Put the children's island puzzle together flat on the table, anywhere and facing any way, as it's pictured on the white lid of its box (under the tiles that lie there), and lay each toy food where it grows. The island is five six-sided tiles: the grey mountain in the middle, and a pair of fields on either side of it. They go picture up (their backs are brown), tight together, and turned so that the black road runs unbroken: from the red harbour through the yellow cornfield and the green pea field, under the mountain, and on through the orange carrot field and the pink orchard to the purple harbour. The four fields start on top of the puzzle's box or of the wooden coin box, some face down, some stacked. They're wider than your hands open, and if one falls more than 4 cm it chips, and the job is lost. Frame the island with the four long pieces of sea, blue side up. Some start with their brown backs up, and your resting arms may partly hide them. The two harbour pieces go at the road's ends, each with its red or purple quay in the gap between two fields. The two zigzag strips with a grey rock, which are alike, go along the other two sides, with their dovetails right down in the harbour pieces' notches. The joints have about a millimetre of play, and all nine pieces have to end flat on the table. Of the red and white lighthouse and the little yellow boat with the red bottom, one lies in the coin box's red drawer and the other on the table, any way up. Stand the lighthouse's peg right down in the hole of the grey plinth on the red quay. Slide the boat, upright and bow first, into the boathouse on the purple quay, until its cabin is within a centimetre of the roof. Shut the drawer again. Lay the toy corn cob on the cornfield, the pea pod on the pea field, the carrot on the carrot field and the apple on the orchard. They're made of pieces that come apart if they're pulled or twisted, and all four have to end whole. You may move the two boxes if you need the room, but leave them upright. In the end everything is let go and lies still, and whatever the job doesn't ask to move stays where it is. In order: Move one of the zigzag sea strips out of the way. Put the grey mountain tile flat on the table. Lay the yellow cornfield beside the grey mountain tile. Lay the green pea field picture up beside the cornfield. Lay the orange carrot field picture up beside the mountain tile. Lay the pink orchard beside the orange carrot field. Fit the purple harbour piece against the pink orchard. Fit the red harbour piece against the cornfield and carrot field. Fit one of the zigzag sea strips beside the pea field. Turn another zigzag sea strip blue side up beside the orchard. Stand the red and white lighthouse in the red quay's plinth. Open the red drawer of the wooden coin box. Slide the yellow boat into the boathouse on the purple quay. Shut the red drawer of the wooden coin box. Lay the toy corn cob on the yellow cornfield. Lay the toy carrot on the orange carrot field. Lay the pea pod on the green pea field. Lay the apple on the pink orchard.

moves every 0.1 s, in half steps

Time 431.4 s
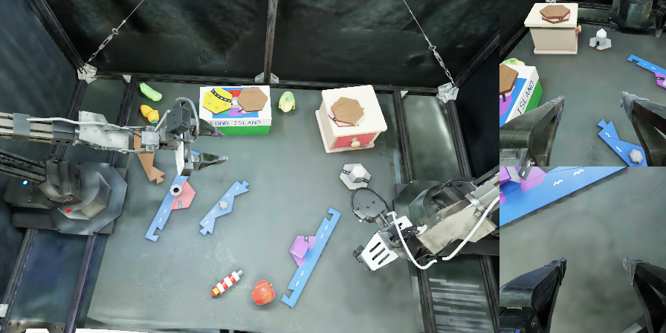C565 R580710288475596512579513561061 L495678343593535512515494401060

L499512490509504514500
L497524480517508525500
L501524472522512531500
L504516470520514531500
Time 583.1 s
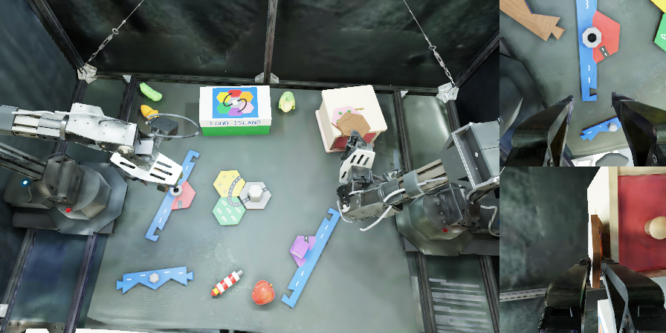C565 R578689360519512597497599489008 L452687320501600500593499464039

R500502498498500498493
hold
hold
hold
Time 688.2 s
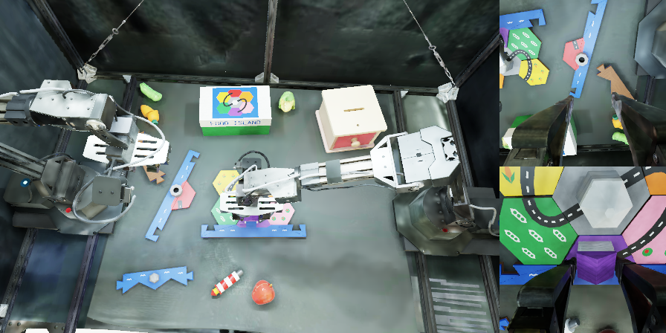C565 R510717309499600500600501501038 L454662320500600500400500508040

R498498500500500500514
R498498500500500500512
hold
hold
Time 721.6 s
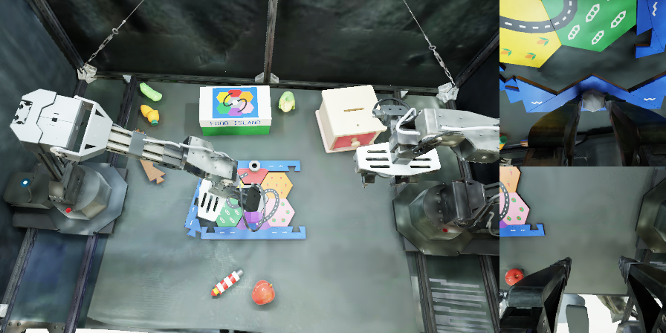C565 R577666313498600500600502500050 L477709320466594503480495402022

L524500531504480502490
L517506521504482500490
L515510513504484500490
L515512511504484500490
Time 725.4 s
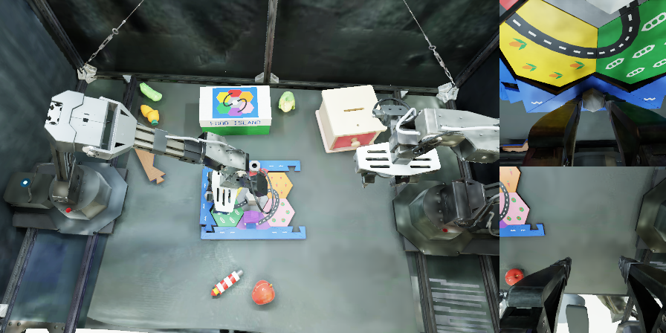C565 R577666313498600500600502500050 L480717325463593498501499400022

hold
L504498500
L506498500502500498490
L512498499
L516496501502500494490
L514496499500500492490
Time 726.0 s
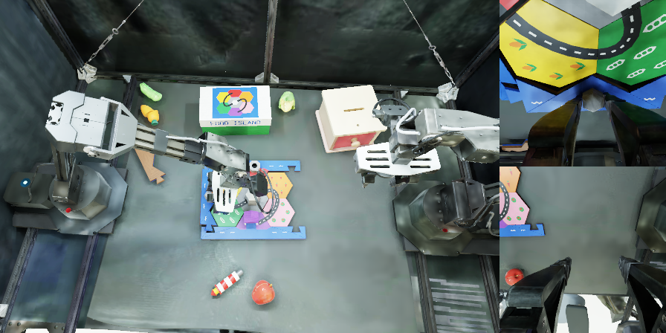C565 R577666313498600500600502500050 L480717325463593499502499400022

L514496499499500488490
L514498499501500484490
L512498499501500484490
L510498499501500484490
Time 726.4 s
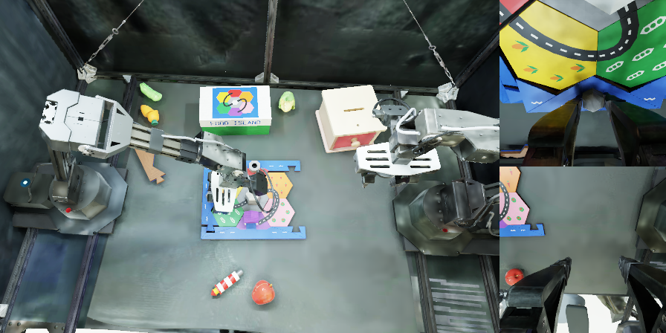C565 R577666313498600500600502500050 L481718325468595499502499400022

L510498499501500484490
L508498500501500484490
L508498500501500484490
L506496500501500484490
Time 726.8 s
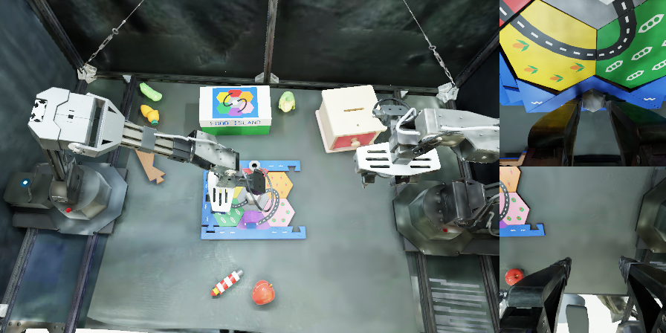C565 R577666313498600500600502500050 L481718325475597499502499400022

L508498498499500484490
L506496500499500484490
L506496500501500484490
L504496500501500484490
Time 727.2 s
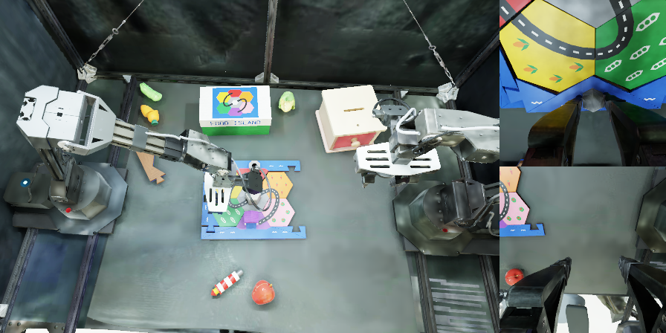C565 R577666313498600500600502500050 L481719325482598499502499400022

L504496500501500484490
L504498500501500484490
L504498500501500484490
L504498502501500484490
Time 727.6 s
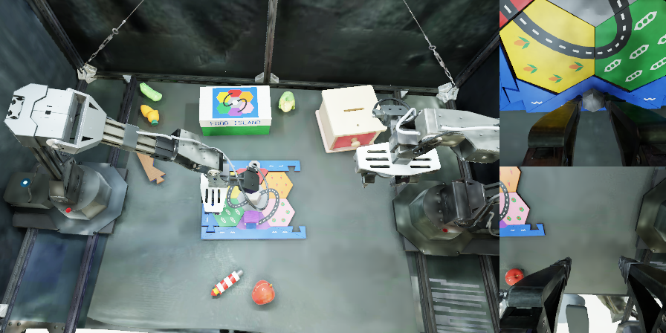C565 R577666313498600500600502500050 L481719325490600499502499400022

L504498500501500484490
L502498500501500484490
L502498500501500484490
L502496500499500488490
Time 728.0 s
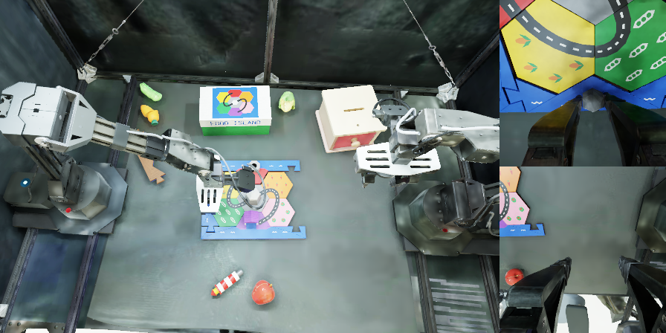C565 R577666313498600500600502500050 L481720325498600499502499400022

L504496500500502494490
L504496502
L504496502
L504496502
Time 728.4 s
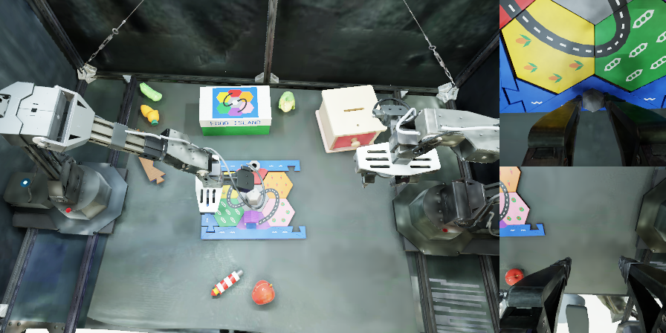C565 R577666313498600500600502500050 L481720325499600499502499400022

L504496500
L504496500
L502496500
L502496500
hold
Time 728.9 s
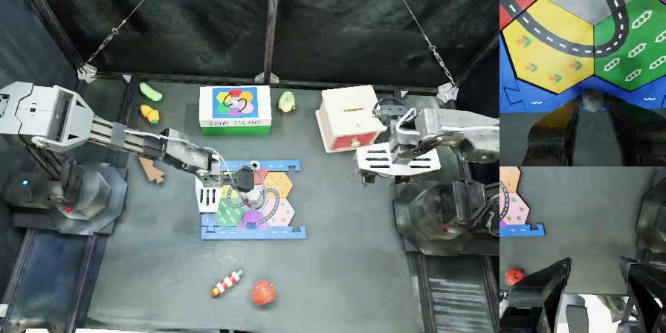C565 R577666313498600500600502500050 L481719325500600499501499400022

hold
L500500500500500500514
L500500502500498500514
L500500500500500500511
hold
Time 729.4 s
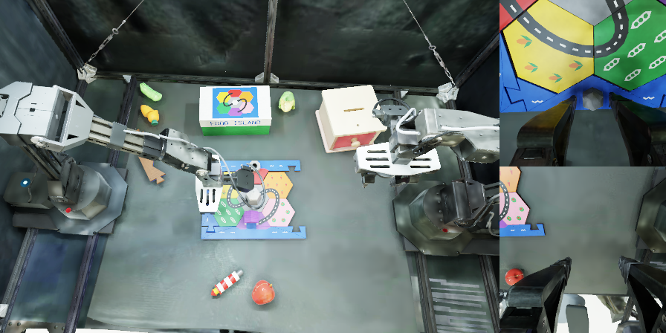C565 R577666313498600500600502500050 L481719325500600499501499400034

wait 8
L500494500
L500488500
L502482500
L504478500
L506464502
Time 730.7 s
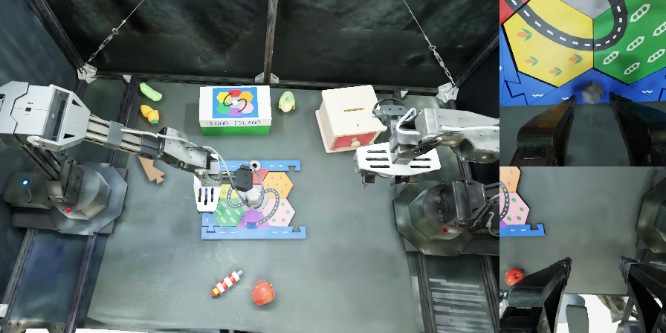C565 R577666313498600500600502500050 L480717325499600499501499400034

L506450504
L495454512500482496500
L481466521500468496500
L472480530500458498500
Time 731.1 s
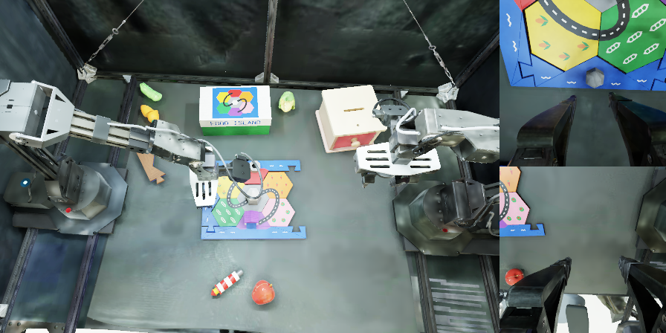C565 R577666313498600500600502500050 L478711327501600499512499401034

L462490532500454500500
L458496532500454500505
L458496532500456500505
L458496532500456500505
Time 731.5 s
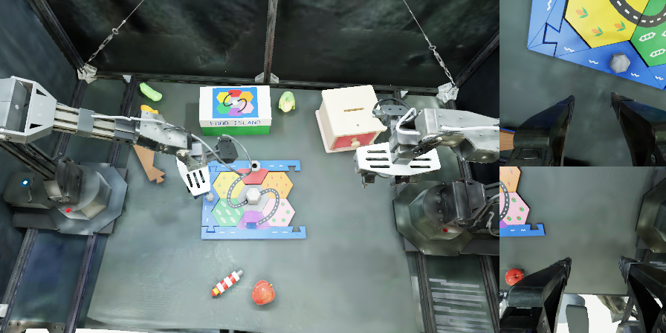C565 R577666313498600500600502500050 L471709332501600499539499408038

L460496532500456500500
L460496532500454500500
L458498532500454502500
L458498532500454502500
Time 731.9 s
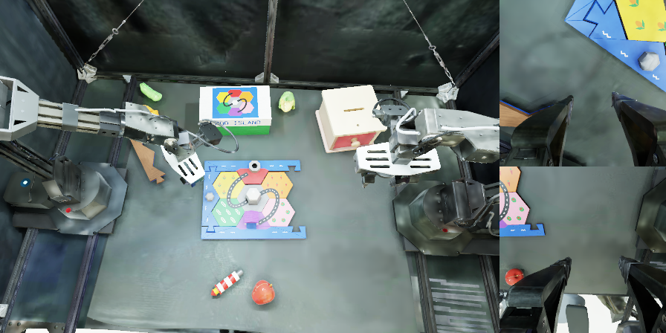C565 R577666313498600500600502500050 L464708337501600499563499423040

L458498530500456502500
L458498532500456502505
L456498532500456502505
L454500532500456502500
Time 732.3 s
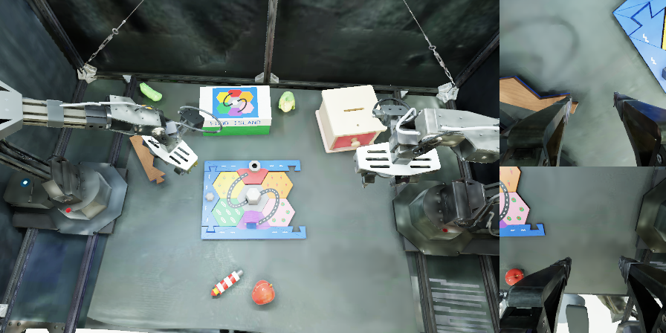C565 R577666313498600500600502500050 L457707342502600500582498442044

L454500530500454502500
L456500530500454502500
L456500530498456504500
L456500530498456504505
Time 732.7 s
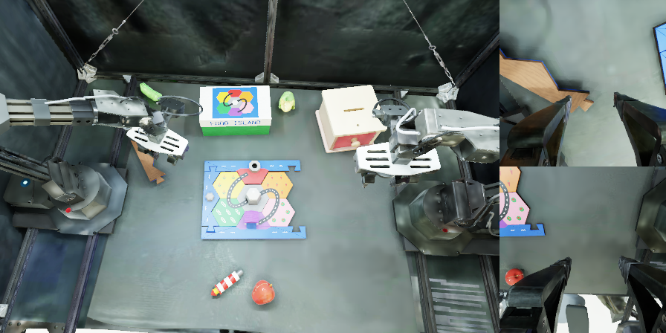C565 R577666313498600500600502500050 L450706347502600500594498467045

L454500530498454502505
L453500528498454502505
L456500530498454502500
L455502528498456504500
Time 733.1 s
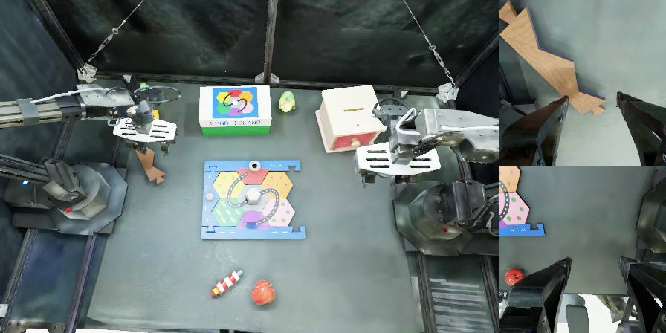C565 R577666313498600500600502500050 L443705352503600500600497494050

L455502528498456504500
L453502528498456504500
L453502528498454502500
L467502518498470502500
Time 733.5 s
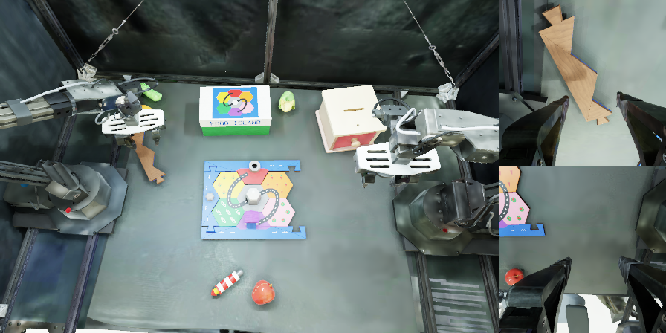C565 R577666313498600500600502500050 L436705357503600501598497520050

L473502515498474502505
L473504513498474504505
L471504516496472504500
L479504511498480504500
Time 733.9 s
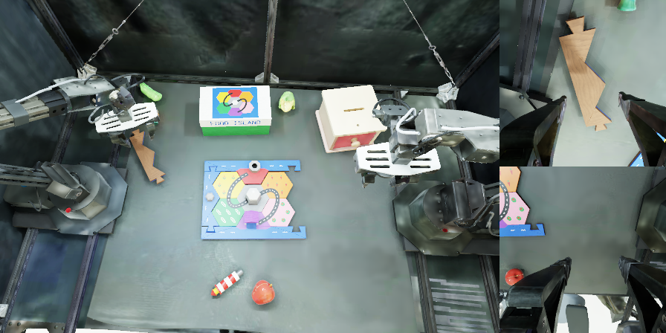C565 R577666313498600500600502500050 L432704359502600501594497534055

L482504509498484502500
L482504507498486502500
L480504509496482502500
L480504509496484504500
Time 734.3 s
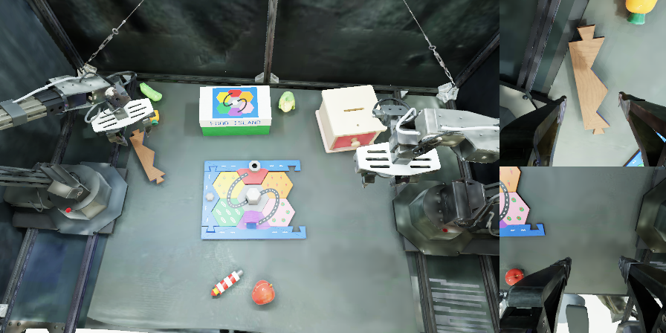C565 R577666313498600500600502500050 L430704361502600502591497542055

L482504509496482502500
L484504509498484502500
L488504507498490502500
L494506502
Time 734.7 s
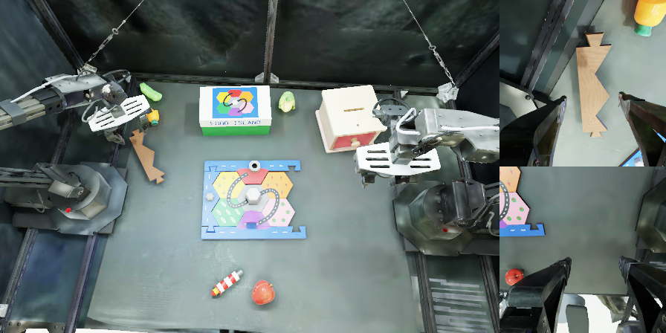C565 R577666313498600500600502500050 L428704362502600502587497548055

L496506500
L496506500
L494506498
L494506498
L496506500
L496504500
hold
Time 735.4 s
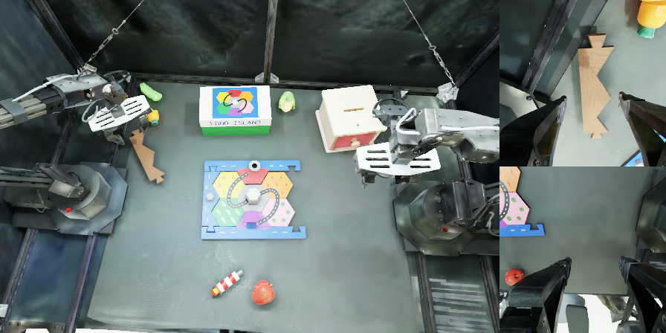C565 R577666313498600500600502500050 L427704362501600501587498549055

hold
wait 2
L500524500
L498544502
L498548500
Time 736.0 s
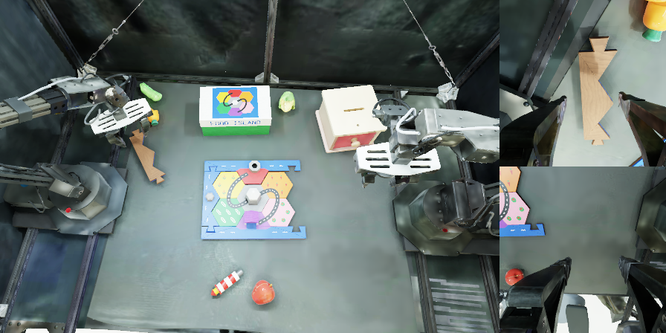C565 R577666313498600500600502500050 L427709362501600500587499549055

L498540502
L498536500
L498532500
L498526498
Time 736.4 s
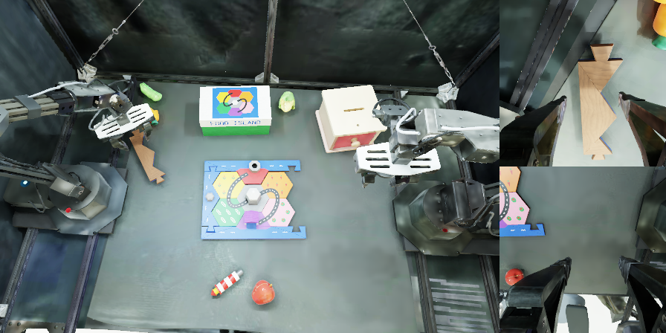C565 R577666313498600500600502500050 L427715363501600500587499550055

L498520498
L498518500
L498516500
L498516498
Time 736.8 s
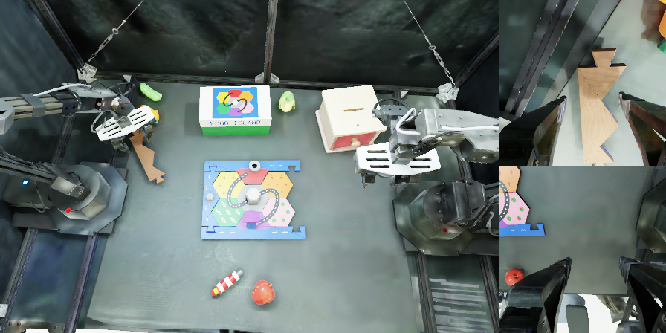C565 R577666313498600500600502500050 L427718363501600500587499550055

L500516498
L500512498
L500506496
hold
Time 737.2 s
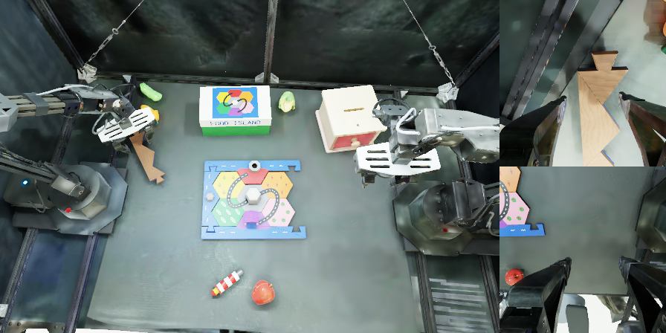C565 R577666313498600500600502500050 L427720363501600500587499550055

hold
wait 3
L500500500500500500460
L500500500500500500460
L500500500500500500460
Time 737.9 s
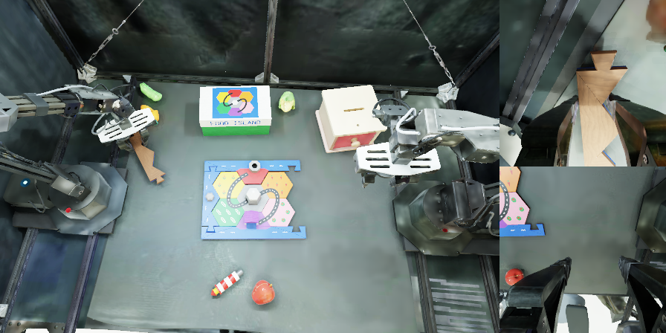C565 R577666313498600500600502500050 L427720362501600500587499550029

L500500500500500500472
L500500500500500500472
L500500500500500500472
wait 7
L500482500
L500464500
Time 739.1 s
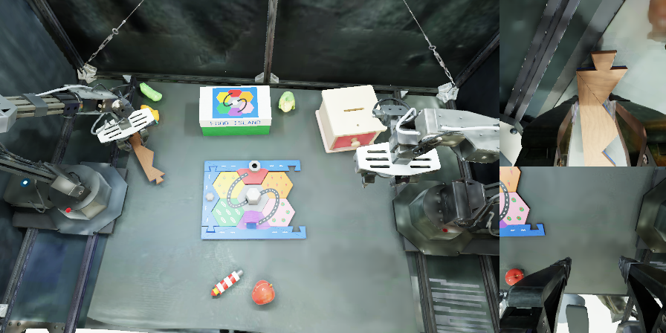C565 R577666313498600500600502500050 L426719362500600499587500550029

L502444504
L507430510
L507416510
L506406508
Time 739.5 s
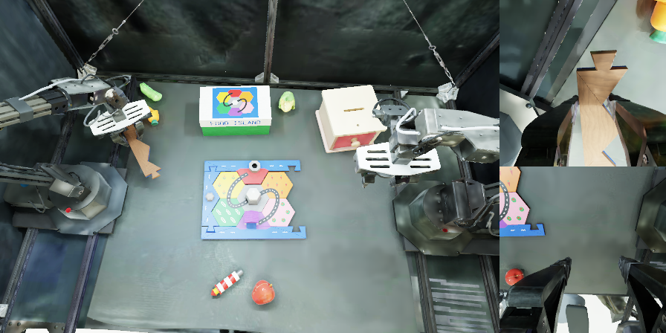C565 R577666313498600500600502500050 L426707362500600499587500550029

L506434508
L504466508
L504486508
L507490510
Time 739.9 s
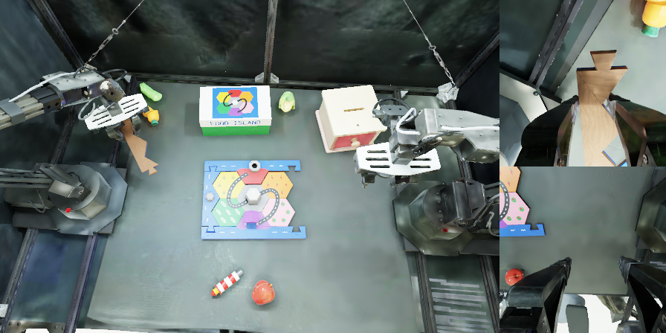C565 R577666313498600500600502500050 L426702361500600499587501550029

L504490508
L506490508
L504494506
L502496504
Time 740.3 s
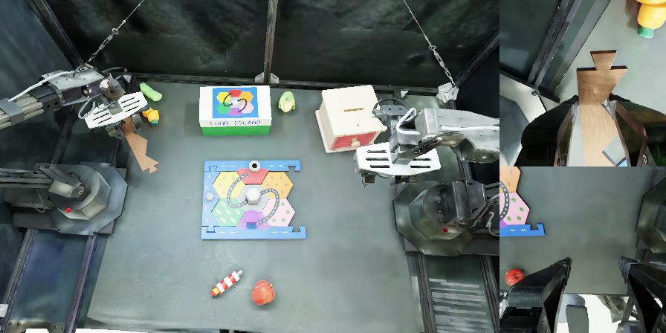C565 R577666313498600500600502500050 L427701362501600500587499550029

hold
L500500504502504502490
L503500510506512504490
L503498520512524507490
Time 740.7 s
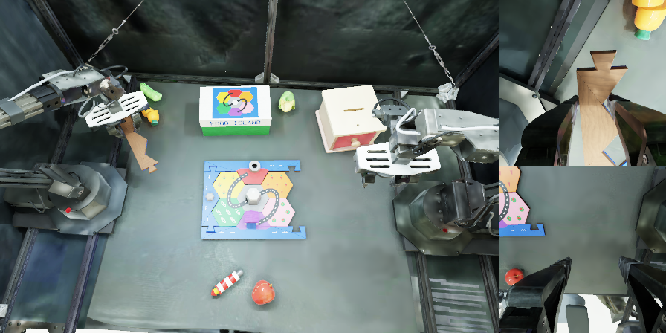C565 R577666313498600500600502500050 L427701363499600502589499546029

L510496530519538513490
L518492539525552517490
L527488549529564520490
L539480558535576522490
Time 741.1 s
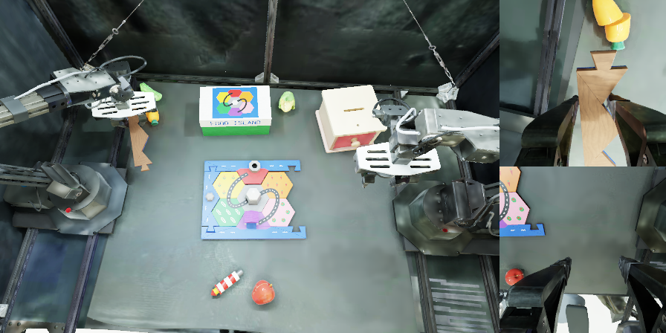C565 R577666313498600500600502500050 L429699371493598519599504516029

L557472561541584524490
L579462562545592524490
L601452555549600525490
L623442546553604525490
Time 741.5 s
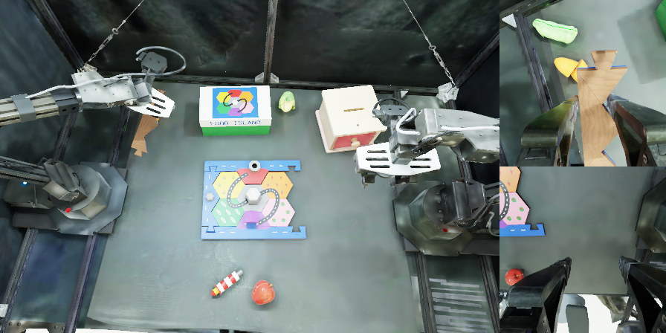C565 R577666313498600500600502500050 L443692382499587549590522463029

L642432529556608527490
L658428504558608527490
L671422477559610525490
L678418451561608521490
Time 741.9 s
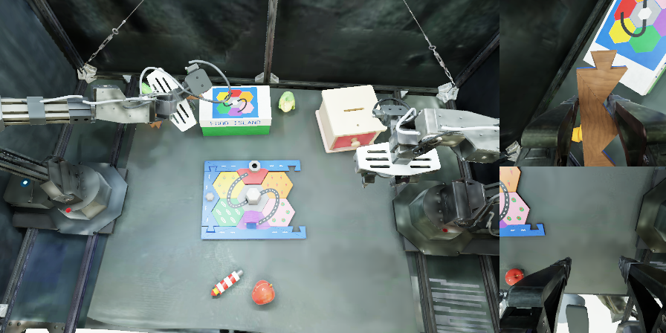C565 R577666313498600500600502500050 L471679382526568569546554429029

L674420425563606519490
L665422399563600517490
L654426378561596515490
L637432365559588511490
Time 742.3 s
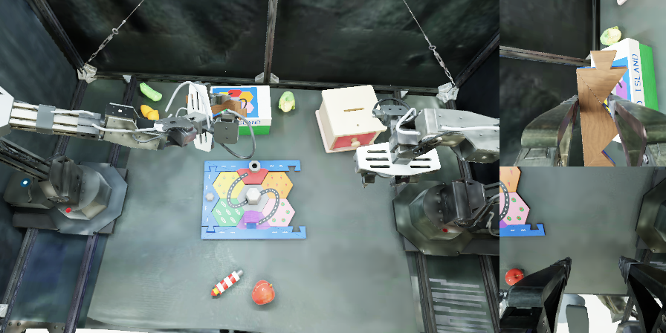C565 R577666313498600500600502500050 L500666365561547563496582443029

L615440360555580509490
L593446361548570505490
L571454372542560502490
L552462391534550500490
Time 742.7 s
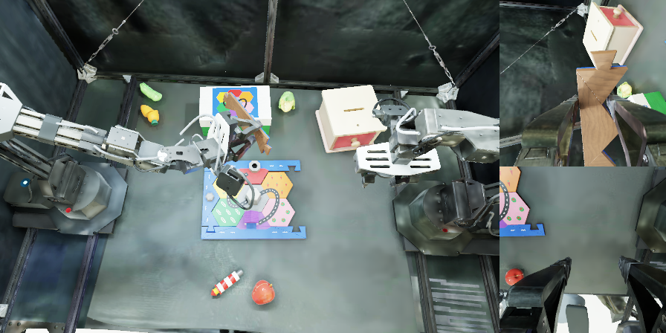C565 R577666313498600500600502500050 L516657341583534544474594476029

L538474416526536501490
L523480447516522499490
L511488471508510498490
L503494488
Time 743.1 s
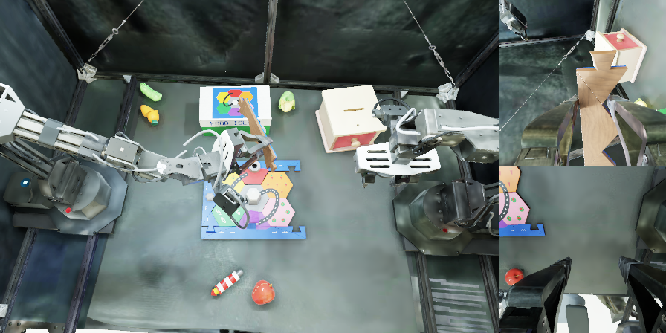C565 R577666313498600500600502500050 L519655332588531536471595489029

L502494496
L502496498
hold
L500496498
L500496498
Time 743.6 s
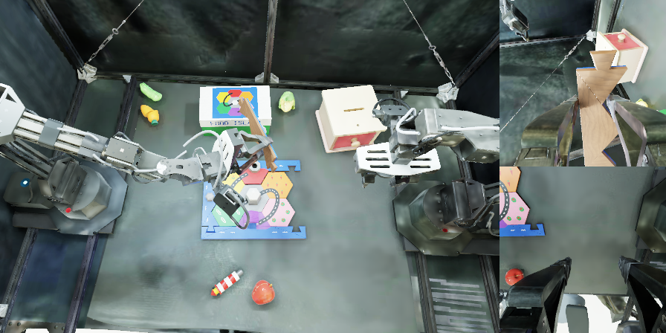C565 R577666313498600500600502500050 L519654332588530536472595489029

L500496498
hold
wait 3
R499494510492504504500
R497488520485510511500
